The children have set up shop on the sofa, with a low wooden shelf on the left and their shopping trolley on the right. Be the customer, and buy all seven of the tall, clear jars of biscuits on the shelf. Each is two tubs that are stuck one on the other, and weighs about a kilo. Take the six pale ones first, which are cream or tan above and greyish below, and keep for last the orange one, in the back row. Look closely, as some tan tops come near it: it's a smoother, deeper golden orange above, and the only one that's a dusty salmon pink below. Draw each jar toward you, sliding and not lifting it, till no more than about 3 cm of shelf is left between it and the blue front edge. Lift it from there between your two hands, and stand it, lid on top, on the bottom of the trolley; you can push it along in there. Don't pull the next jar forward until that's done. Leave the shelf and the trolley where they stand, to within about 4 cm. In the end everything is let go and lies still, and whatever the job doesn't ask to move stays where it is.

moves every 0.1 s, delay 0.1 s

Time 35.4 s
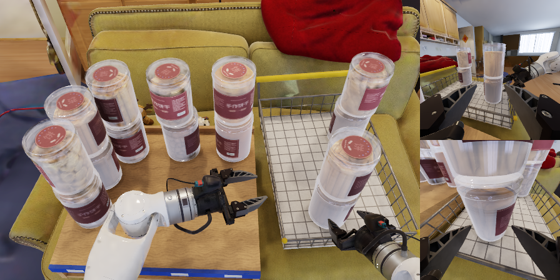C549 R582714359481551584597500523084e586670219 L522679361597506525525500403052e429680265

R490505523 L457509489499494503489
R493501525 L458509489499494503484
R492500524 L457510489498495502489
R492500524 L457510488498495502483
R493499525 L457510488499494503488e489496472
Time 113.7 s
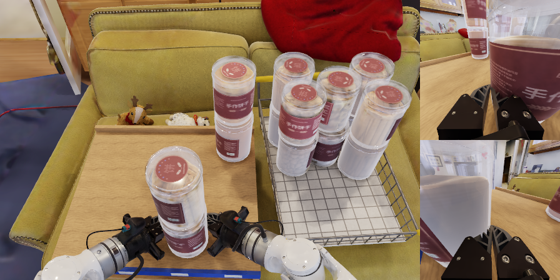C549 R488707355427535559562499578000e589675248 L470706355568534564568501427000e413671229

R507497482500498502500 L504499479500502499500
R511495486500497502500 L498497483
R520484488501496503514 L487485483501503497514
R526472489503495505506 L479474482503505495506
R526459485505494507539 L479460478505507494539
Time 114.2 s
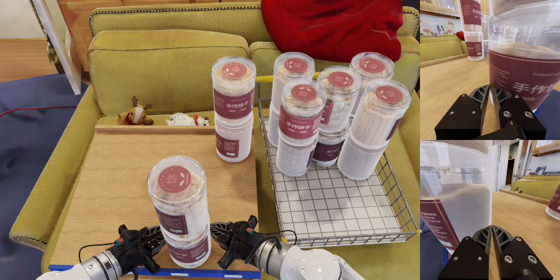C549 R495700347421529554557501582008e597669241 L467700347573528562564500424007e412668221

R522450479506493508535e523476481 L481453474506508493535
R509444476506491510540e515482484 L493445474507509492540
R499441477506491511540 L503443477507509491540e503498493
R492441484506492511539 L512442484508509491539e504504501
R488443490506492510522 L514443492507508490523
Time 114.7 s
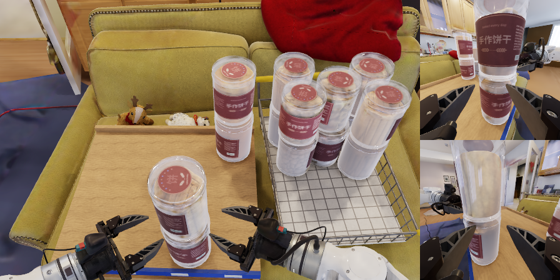C549 R497673336411509544544501590081e604661236 L465672335585509551552499414080e409664218

R489456497504494508507 L512457498505506493507
R492468502503496505500 L508471501503504497500
R496485502502499502500 L504486501
R499494501e496504500 L502494500
hold
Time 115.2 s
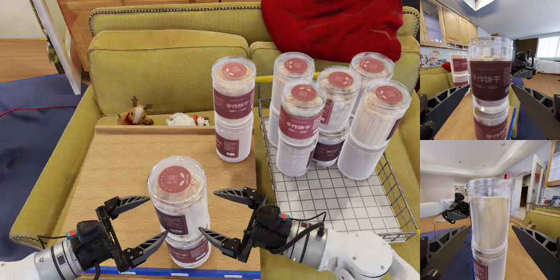C549 R494660336408501538538500592087e604662239 L468660335588500547547500412087e409665221

hold
hold
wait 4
R497500501 L502500501
R494500502 L503500503
R488499506 L507500506
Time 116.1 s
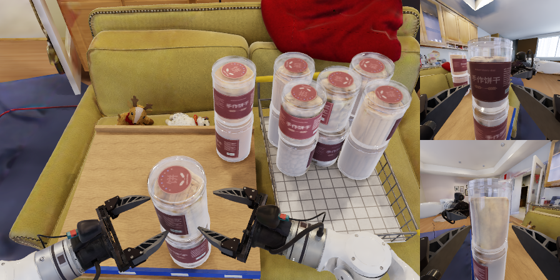C549 R493660336408500539539500592087e602664240 L469659335589500546546500411087e409665222

R484499508 L510500509
R482498507 L512500508
R482498505 L512500506
R486497502 L511499502
R489496499 L510497499
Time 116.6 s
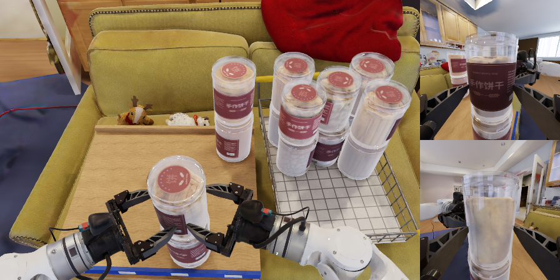C549 R486659339408501539539500592088e599668245 L474659339588501547547500412087e409667224

R492488496 L509488497
R493478494 L509479494
R494466493500498502500 L509466493502503498500
R494458493501497502500 L510458493503503498500
R495464493502497502500 L510464493503503499500
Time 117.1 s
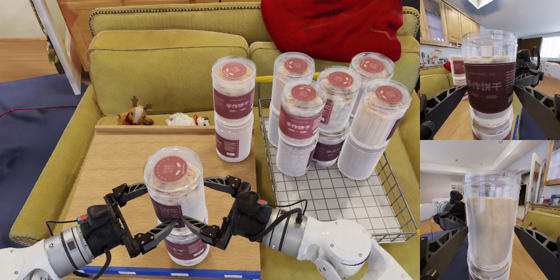C549 R485651340409503541541501591088e598668247 L473651340587502549549498413088e408666225

R495472492502498502500 L510473492503503499500
R494484492501498502500 L509485492502503499500
R494489492501497502500 L509489492502503499500
R494492492501497502500 L509492492501504499500
R495493492501497502500 L510493492501504499500e503503503
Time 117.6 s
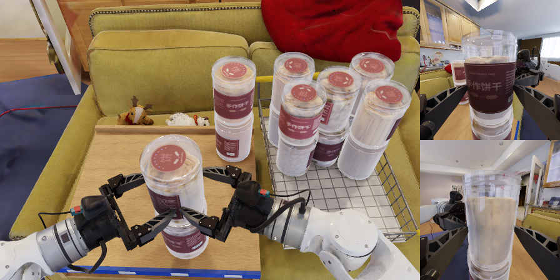C549 R485646340409502541541500591088e598668250 L473645340587501549549499413088e407666226

R495493492501498502500 L510494492501504499500e503504502
R494493492501498502500 L509494492502503499500
R494493492501497502500 L509494492502503499500
R494493492501497502500 L509494492502503499500
R494493492501497502500 L509494492501504499500
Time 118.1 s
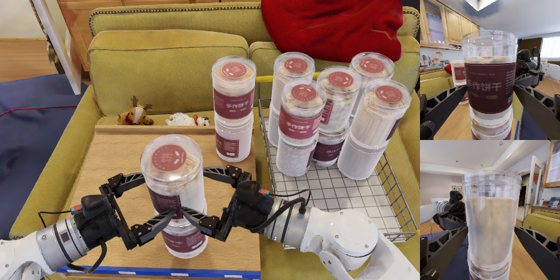C549 R485646340409502541541500591088e598668250 L473645340587501549549499413088e408667227

R494493492501498502500 L509494492501504499500
R494493492501498502500 L509494492501504499500
R494493491501497502500 L509495492501503499500
R494493492501497502500 L509495492501503499500
R494493492501497502500 L509495492501503499500
R494493492501497502500 L509495492501503499500
R494493491500497502500 L509495492501504499500
R499493493500498502500 L514495493501504499500
R505493494 L519495495501505499500
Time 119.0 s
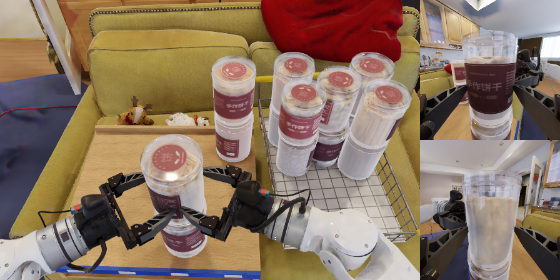C549 R485646341409502541541501591088e599667249 L474645340587502549549499413088e407667229

R518493498501500502500 L533495499501506499500
R529493501501501502500 L544495502502507499500
R540493504501503501500 L555495505502508499500
R546493506501503501500 L561495507501509499500
R550493508501504502500 L565494509501510499500
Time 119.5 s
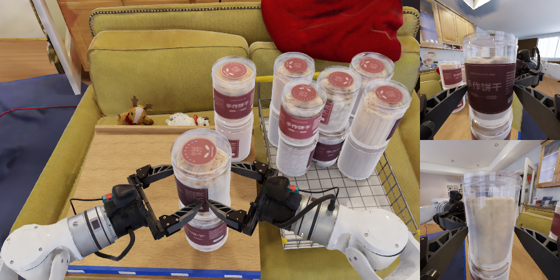C549 R504646345412502547547500588088e604663242 L492645345590501543543499410088e409670240

R550493508501504502500e504493480 L565495509501510499500e518516550
R551493508502504501500e501496483 L566494509501510498500e526516550
R551492509502504502500 L566492509501510498500
R550493509501504502500 L566492509501510498500
R550494510501503501500 L565492509501509498500
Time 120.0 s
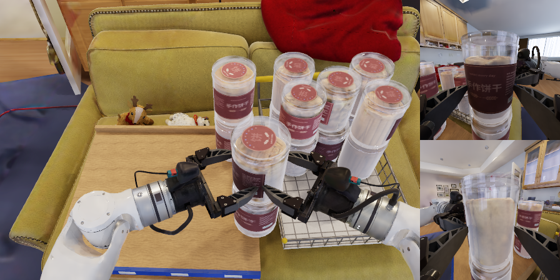C549 R533646352418502557557501582088e606658233 L521646353595502533533499405088e419675263

R550494510501503501500 L566492509501509498500
R550493510502504501500 L565491509501510498500
R549496511502504501500e501500503 L565493509501510498500
R549498511501504501500e501500507 L564495508501509498500e545494536
R549501512501504501500 L564499508501509498500e546492532
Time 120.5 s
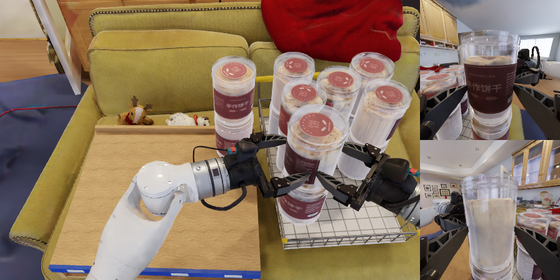C549 R561647358424502565565502576088e608656233 L550647361598502522522499402088e436674283

R549503512502503500500 L564500508501509498500
R546507511502503500500 L561504508501508498500
R542509511502503500500 L557506507501508498500
R530518508501502500500 L545515503501507499500
R519524506 L534521500501505499500
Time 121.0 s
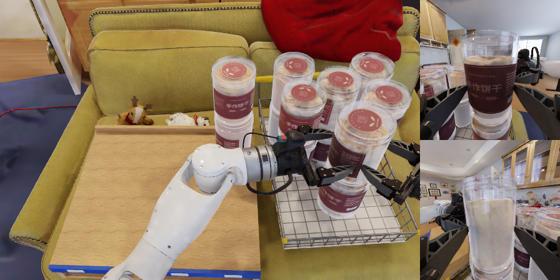C549 R586653364430501571571500570088e609656237 L575654368599501512512499401088e454669294

R506531502e493510509 L520527496501504499500
R498532500e491513507 L512529493500503499500
R494526499 L508524492
R494522499 L509519491
R495515499 L507512492501502498500
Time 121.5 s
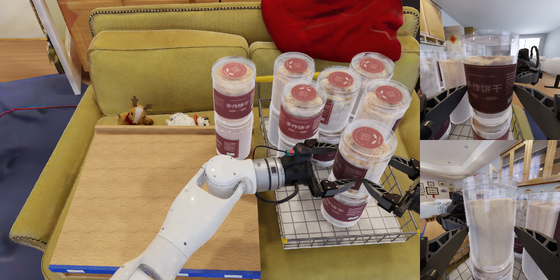C549 R589670365430501572572501570088e607659241 L578671369599502511511499401088e459667296

R497511499 L506508493501502498500
R502504497 L502501495501502498500
R507502496 L497499496
R511505492499502499500 L486500498
R514507489498504498500e505492482 L477502503500499500500
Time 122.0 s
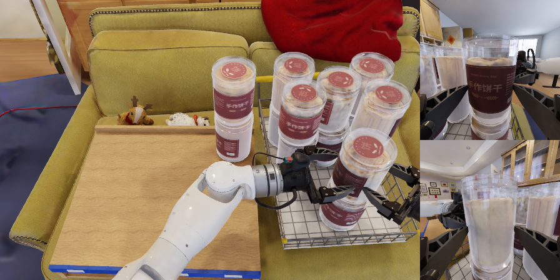C549 R591674363430501571571500570088e606660239 L577672368600500508508500400088e458668294

R512515486496509496500e503492468 L470507506499496501500e485511488
R508523486494512494500 L469508507499495502500e484512486
R499532485491515493500 L466511511499494502494
R495536488489517492500 L465512513500493503494
R490536488488517493500 L464514515499493503486
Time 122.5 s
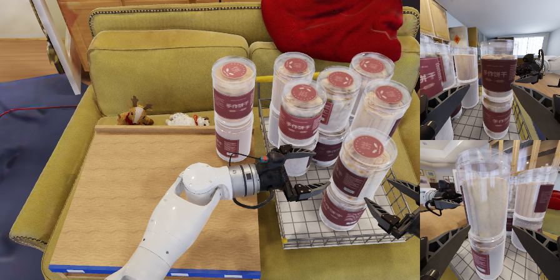C549 R595686358449517584586500551088e603658224 L561676374598504517517500401082e449672291

R488534490488517494500 L465513514499493503489
R486534492488517495500 L465513515499492504483
R485533495488517496500 L466514515499492504489
R483533499488516497500e476517491 L466514515499493503483
R482532502489516497500e475522501 L465515516498493503488
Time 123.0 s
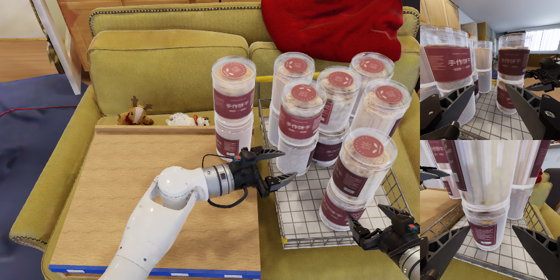C549 R591705354481542589598500521088e593662213 L544682382595509529529500404057e441673287

R484524510492513499495 L465514516498492503483
R485519515493510500495 L465513515499492503489
R491512521497506500495 L465513514498493503484
R491505525500502500500 L464514515498493503489e493502493
R497503525 L464513515499493503484e494502493
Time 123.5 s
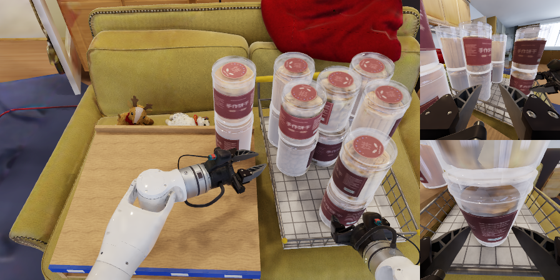C549 R586715361497552585600500504082e586671219 L526687391590515541541500409031e434674284

R496500526 L465513514498493503490
R497499527 L464514515497493503485
R498498527 L464513516498493502490
R499497527 L464514517498493502490
R499497527 L465513517498493503495
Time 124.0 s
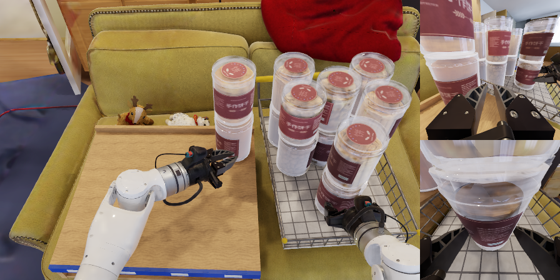C549 R585716374496552585600500504083e586675231 L509693399584520550552500414009e431673283

R499497527 L466512520498493503491
R499498527 L467511522498492503495
R499498527 L470512525498492503500
R498497527 L473512527498492503500
R498497525 L478512531498492503500
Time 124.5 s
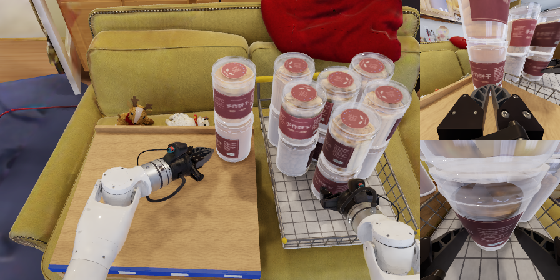C549 R585716386497552585600500504083e586676242 L493699411575527560563500422000e430670287

R498497523 L485512532498492502500
R499496512 L492512533498492502500
R499494501 L497512533497492502500
R500491488 L502509529498494502500
R501490479 L504507526499495502500
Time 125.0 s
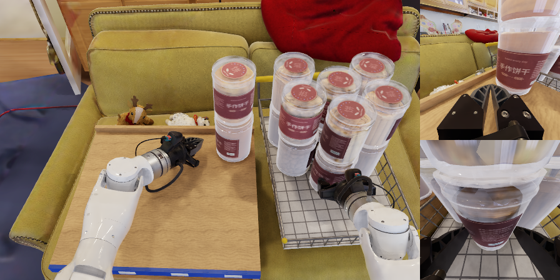C549 R584713389496551586600500504082e586677247 L489705427565532569573500432000e435665296

R503493480 L503506518499496501500
R503495486e498500486 L503503511
R502498493e497501494 L502502504
R501500498 L502501501
L503502499
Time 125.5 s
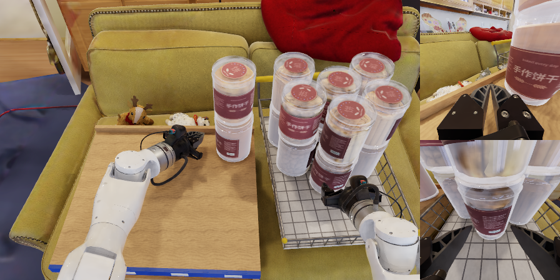C549 R585712383497552586600500504082e586677241 L489706432562533571576500435000e440660302

L503502499
L503502499
L502502499
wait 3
R494498498
R488497495
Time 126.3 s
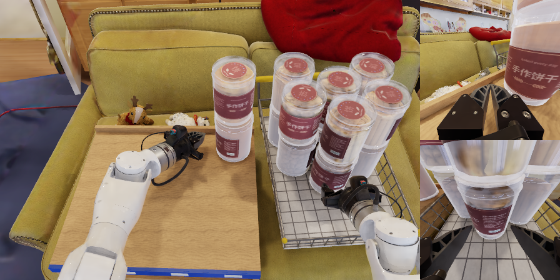C549 R585711383497551586600499504082e585677240 L490707432562533571575500434000e440660302

R475496495502500501494
R464497496503501501494
R451495503504501501486
R444492509505500501489
R441490520505499501482
